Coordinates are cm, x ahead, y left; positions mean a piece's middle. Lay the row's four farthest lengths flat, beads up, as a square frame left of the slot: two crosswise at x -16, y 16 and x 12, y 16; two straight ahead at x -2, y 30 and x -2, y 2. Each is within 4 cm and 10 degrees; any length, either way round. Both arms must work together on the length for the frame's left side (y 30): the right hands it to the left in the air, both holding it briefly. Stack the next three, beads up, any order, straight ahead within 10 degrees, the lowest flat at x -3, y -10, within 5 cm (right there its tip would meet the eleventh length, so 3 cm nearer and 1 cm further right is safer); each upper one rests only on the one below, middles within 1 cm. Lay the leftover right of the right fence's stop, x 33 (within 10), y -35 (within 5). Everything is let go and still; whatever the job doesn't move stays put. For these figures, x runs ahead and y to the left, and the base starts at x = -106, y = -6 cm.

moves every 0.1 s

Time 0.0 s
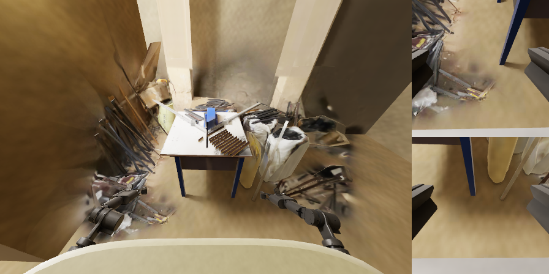C537 R599703368497570572600501502079e605643236 L392697371497566575600501503079e391643235 E500537

R493498502500498500500e501500503 B500500501
R472492508499493501500e501499511 L503499500
R448482514499485501500e503498523 L503499500
R427472516499478501500e506495533 L502499500
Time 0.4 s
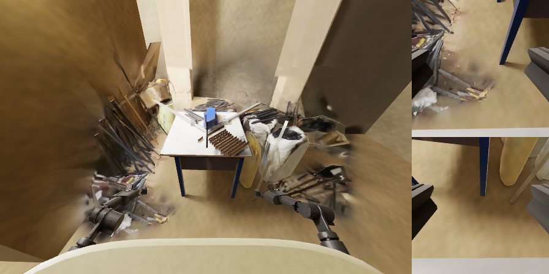C537 R585698371486571569598502518079e607641242 L392697370497566575600501503079e391643235 E500537

R413465511498472499500e509491542
R408460502498466496500e511487550
R412459488498462492500e513481554
R425463472498459489500e514476554
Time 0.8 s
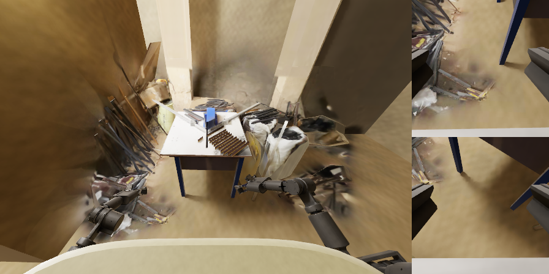C537 R548681369460576552575495565079e612635263 L392697370497566575600501503079e391643235 E500537

R442468459498457485500e515469555
R466475451497458481500e516463554
R492481447497459477500e517458551
R516486449496462476500e516457543
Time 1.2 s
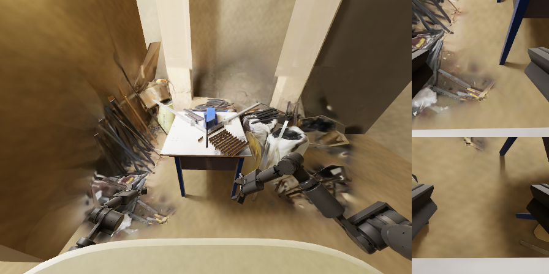C537 R538672348462590522519485597079e619620284 L392697370497566575600501503079e391643235 E500537

R536489453495466475500e516455538
R548489460495471476500e515457531
R552487468495476478500e513461524
R549487475495482481500e510466518
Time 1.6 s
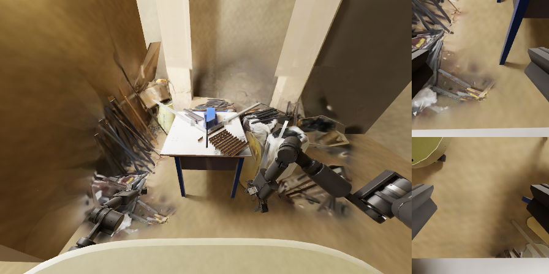C537 R558667332489599504474494596079e626603296 L392697370497566575600501503079e391643235 E500537

R538489484496487486500e506475512
R522493491498493492500e503486507
R508498496499498497500e500495503
hold
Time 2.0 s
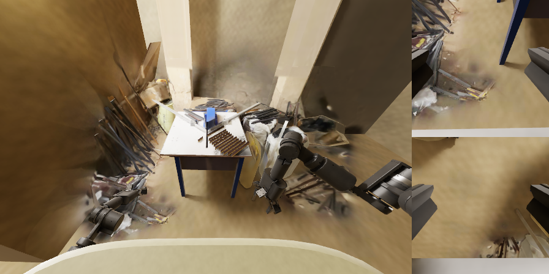C537 R567665329499600500465500594079e628597299 L392697370497566575600501503079e392643235 E500537

hold
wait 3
L507500502499501499500e501500504
L529501506497504497500e504500513
L559500509494508494500e509499525
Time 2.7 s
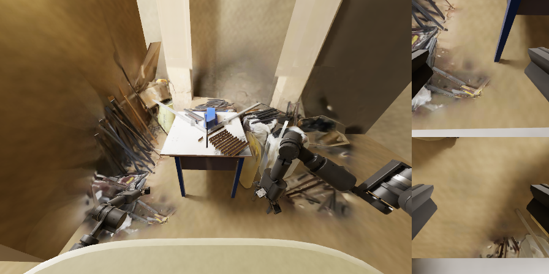C537 R567665328499600500465500594079e628597299 L401698371502569572600498499079e393642240 E500537

L584496508491512492500e514497536
L606489504489517492500e518494545
L620480495488523494500e521489552
L622472482488527497500e523484556
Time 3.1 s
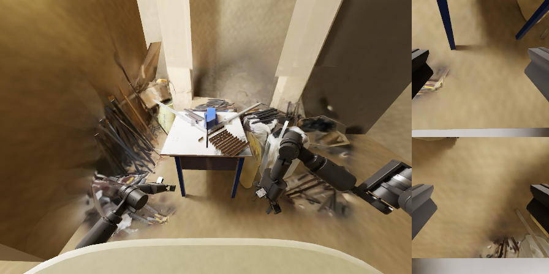C537 R567665328499600500465500594079e628597299 L447692371528579555595486472079e401639259 E500537

L615465468488531501500e524477557
L602461454489534506500e526471558
L580461445491534510500e526466554
L553465443493533515500e525463548
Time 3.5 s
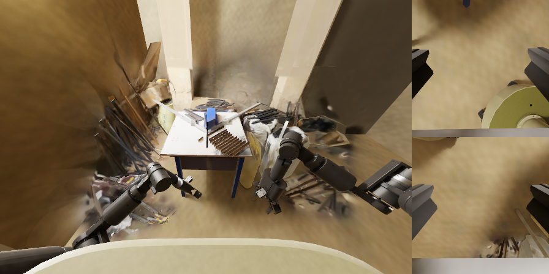C537 R567665328499600500465500594079e628597299 L487678351538589523572487432079e411627281 E500537

L529469448495531517500e525462542
L511473456497527518500e522464534
L499479466499522517500e518468526
L494484478500516513500e513476517
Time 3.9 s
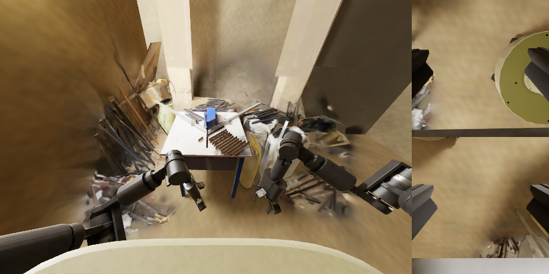C537 R567665328499600500465500594079e628597299 L491667333520598508545498410079e419614294 E500537

L494490488500509508500e508485510
L497496496500503503500e503494504
hold
hold
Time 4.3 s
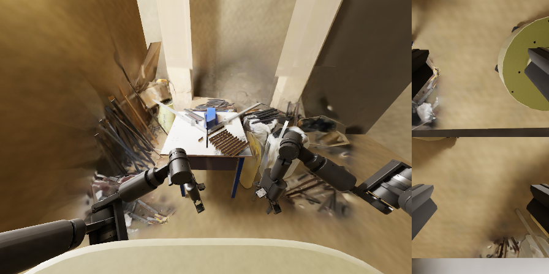C537 R567665328499600500465500594079e628597299 L490666331516598507540500408079e420611297 E500537

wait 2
B505500502
B510500504
B515500506
B518499507
B519499507
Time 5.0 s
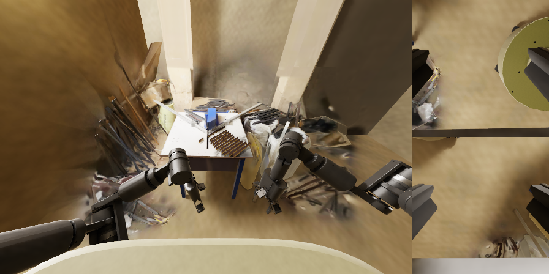C535 R568660336499600500464500593079e629592307 L491661338516598507541500409079e422606303 E500537

B519499508
B519499508
B519499508
B519499508
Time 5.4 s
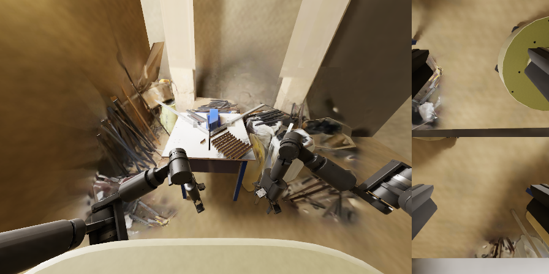C537 R567665334499600500465500594079e628597305 L491666337516598507540500408079e421611302 E500537

B519498507
B519498507
B519498507
B519498508
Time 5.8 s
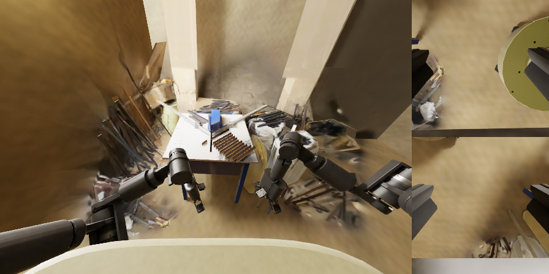C537 R568664331499600500465500594079e629596301 L491665334516598507540500408079e422610299 E500537

B520499508
B520499508
B520499508
B519499508
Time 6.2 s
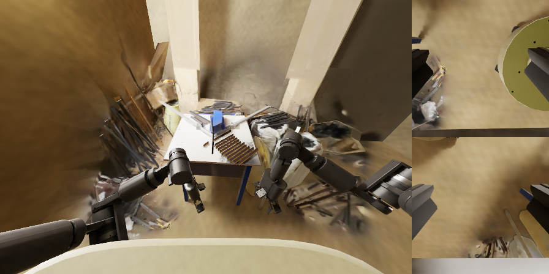C537 R573667334499600500465500594079e634599304 L496668336516598507540500408079e427613302 E500537

B519499508
B519499507
B519499507
B519499508
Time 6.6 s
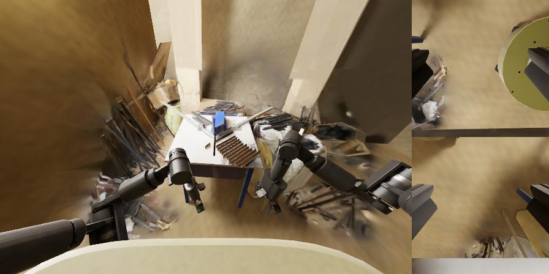C536 R569664331499600500465500594079e630596302 L492665334516598507540500408079e423610300 E500537

B519499508
B519499508
B519499508
B519499508
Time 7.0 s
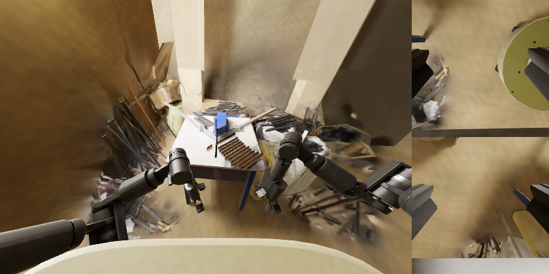C537 R569664333499600500464500593079e630597304 L492665335516598507541500409079e423611299 E500537

B519500508
B519500507
B519500507
B519500508
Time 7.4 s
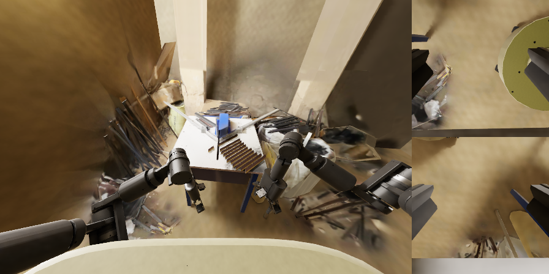C537 R568663332499600500464500593079e629595303 L491664334516598507541500409079e421609298 E500537

B519500508
B520500508
B520500508
B520500507
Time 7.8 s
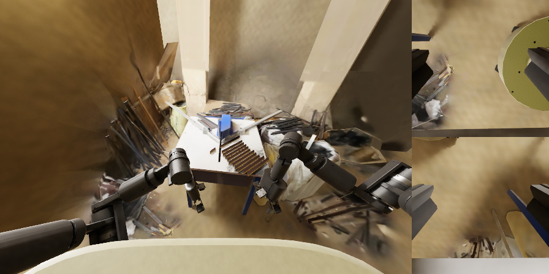C536 R567662333499600500466500594079e627595303 L490663336516598507540500408079e420609301 E500537

B519500508
B519500508
B519500508
B519500507
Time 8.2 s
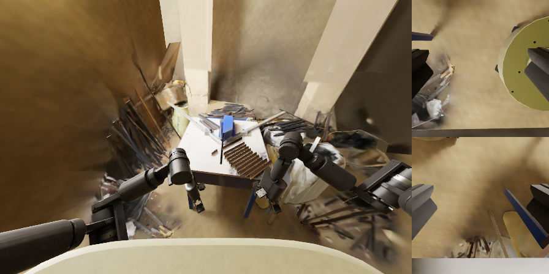C537 R569661331499600500466500594079e630593301 L492662334516598507539500408079e422607300 E500537

B519499507
B519499508
B519499508
B519500508
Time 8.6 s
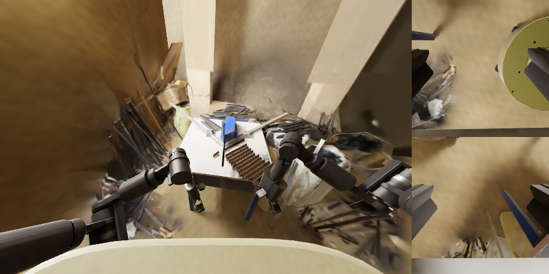C536 R570663334499600500464500593079e631596306 L493664336516598507541500409079e424610301 E500537

B520500508
B520500507
B520500508
B519500508
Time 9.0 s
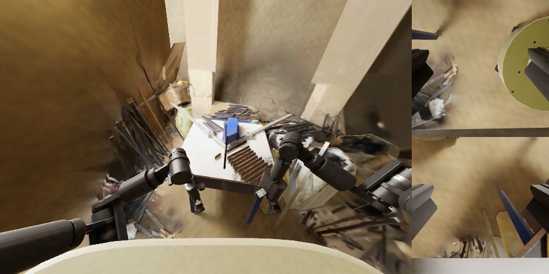C536 R565662337499600500464500593079e626594308 L488663339516598507541500409079e419608303 E500537

B519500508
B519500508
B519500507
B519500507
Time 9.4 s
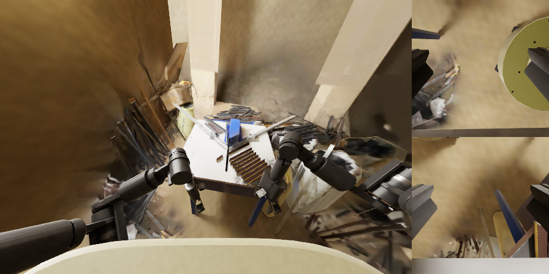C537 R567664332499600500466500594079e628596302 L491665335516598507539500408079e421610301 E500537

B519500507
B519500508
B519500508
B520500508
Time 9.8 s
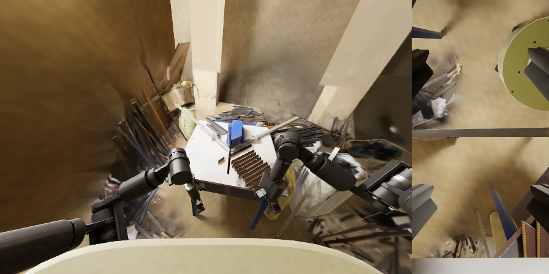C538 R570662329499600500467500594079e630594298 L493663333516598507539500408079e422608299 E500537

B520500508
B520499508
B519499508
B519499508
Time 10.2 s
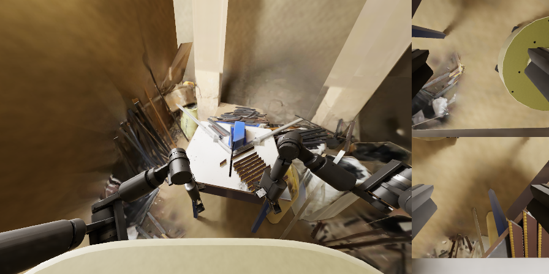C536 R568662332499600500465500594079e629594302 L491663334516598507540500409079e422608299 E500537

B519500507
B519500507
B519500508
B519500508
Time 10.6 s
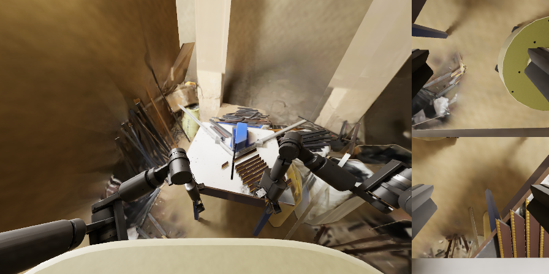C537 R571661332499600500465500594079e632593302 L494662335516598507540500408079e424607300 E500537

B519500508
B520500508
B520500507
B520500507
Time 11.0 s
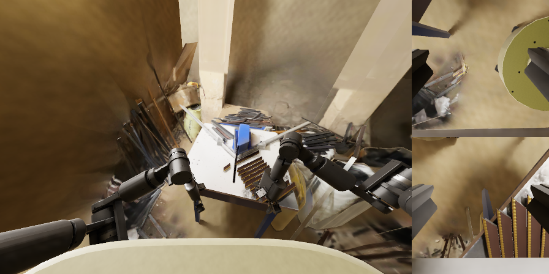C536 R567663333499600500465500594079e628596303 L490664335516598507540500408079e421609300 E500537

B520500508
B519499508
B519499508
B519499508
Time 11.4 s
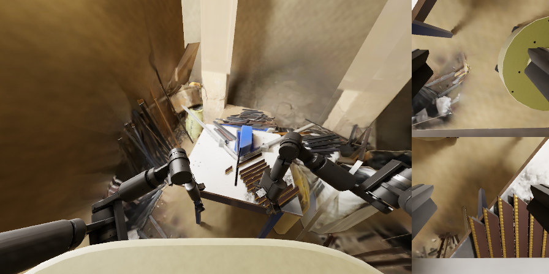C537 R567663332499600500466500594079e628595303 L490664336516598507540500408079e420609301 E500537

B519500507
B519500507
B519500508
B519500508
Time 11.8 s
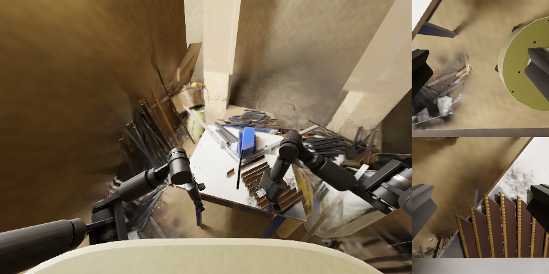C536 R569666333499600500465500594079e629598303 L492667336516598507540500408079e422612301 E500537

B520500508
B520500508
B520500507
B519499507
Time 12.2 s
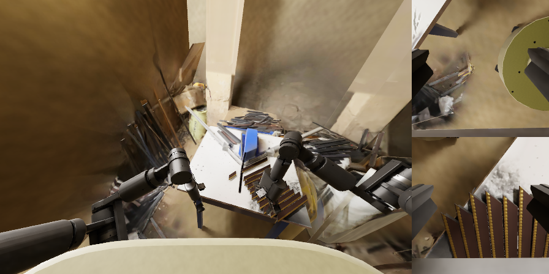C536 R567663333499600500467500594079e628595302 L491664337516598507539500408079e420609303 E500537

B519499508
B519499508
B519500508
B519500508
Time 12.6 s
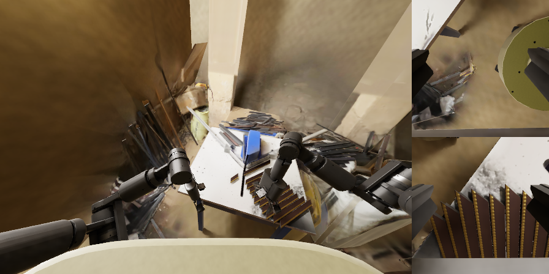C537 R567663332499600500466500594079e628595302 L490664335516598507539500408079e420609301 E500537

B519500508
B519500507
B520500507
B520500508
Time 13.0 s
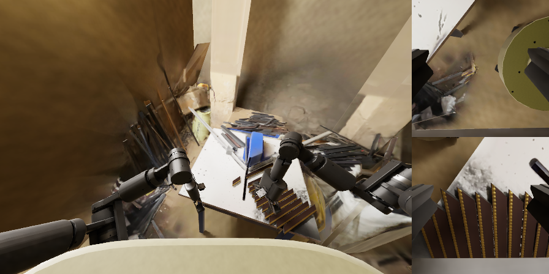C536 R572663339499600500464500593079e633596310 L495664340516598507541500409079e426610304 E500537

B520500508
B520499508
B519499508
B519499508
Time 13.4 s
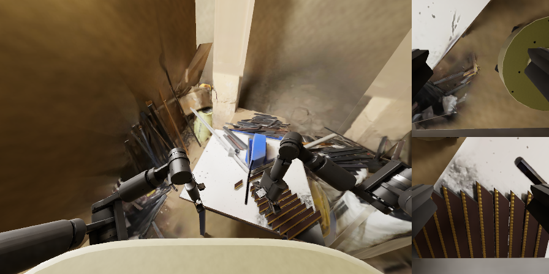C537 R569662333499600500464500593079e630595304 L492663335516598507541500409079e423609300 E500537

B519500507
B519500507
B519500507
B519500508
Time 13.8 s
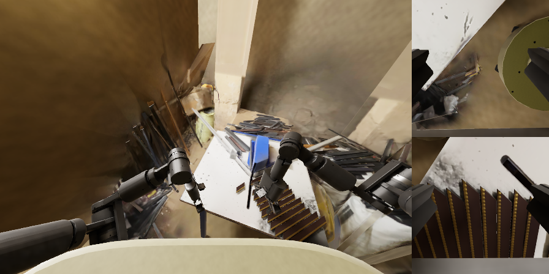C536 R566662331499600500467500594079e626595300 L489663336516598507538500408079e419609302 E500537

B520499508
B520499508
B520499508
B520500508
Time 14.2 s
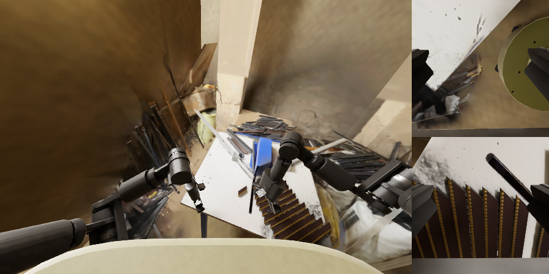C537 R568664330499600500465500594079e629596301 L491665333516598507540500408079e421610298 E500537

B519500508
B519500508
B519500508
B519499507
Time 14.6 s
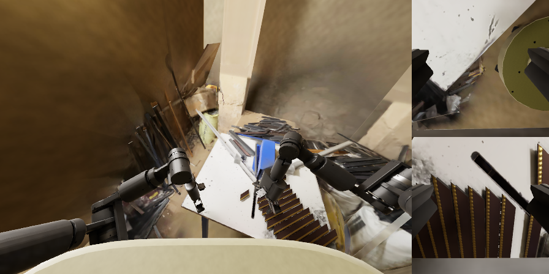C536 R568663332499600500465500594079e629596303 L491664335516598507540500408079e421609300 E500537

B519499507
B519499508
B520500508
B520500508
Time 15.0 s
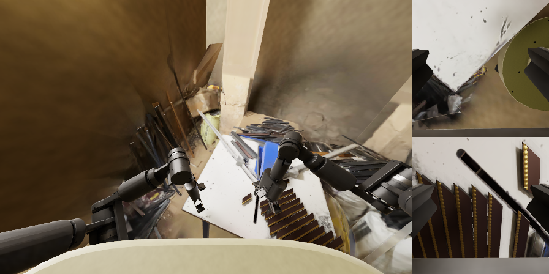C537 R570663333499600500465500594079e631595304 L494664336516598507540500408079e424609302 E500537

B520500508
B520500507
B519499508
B519499508
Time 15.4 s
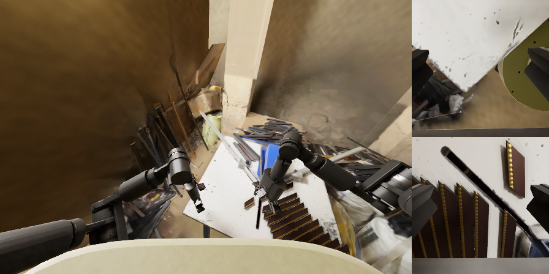C537 R568662336499600500465500594079e629595307 L491663338516598507541500409079e421609303 E500537

B519499508
B519500508
B519500507
B519500507
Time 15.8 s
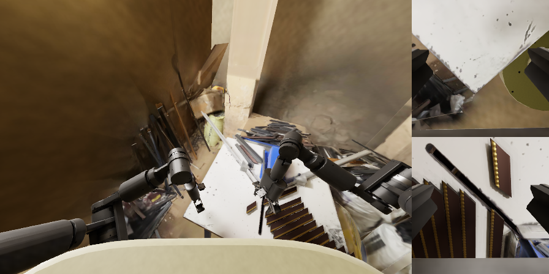C537 R569665332499600500465500594079e630597303 L492666335516598507541500409079e422611299 E500537

B519500508
B515500506
B510500503
B505500502
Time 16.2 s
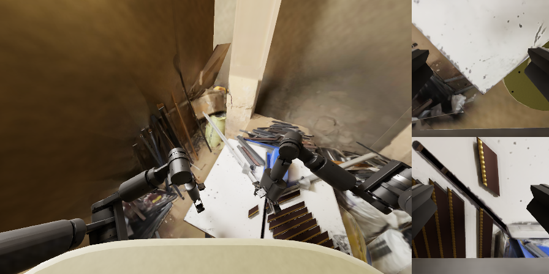C537 R572663333499600500463500593079e634595305 L496663335516598507542500409079e427609299 E500537

hold
hold
hold
R497503500500499499500e497498502
R492511500501496498500e494495505
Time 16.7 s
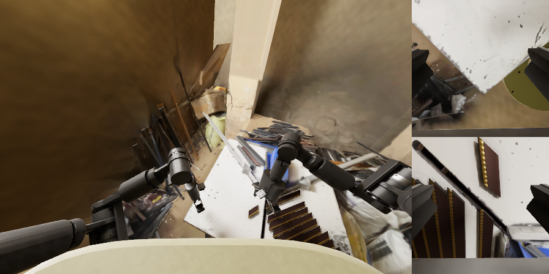C537 R572664333501600500462501592079e633594306 L496663335516598507542500409079e427609299 E500537

R488521501502494496500e490491509
R490528502502493495500e488487511
R495528504503492494500e488486511
R500524506503494494500e489486510
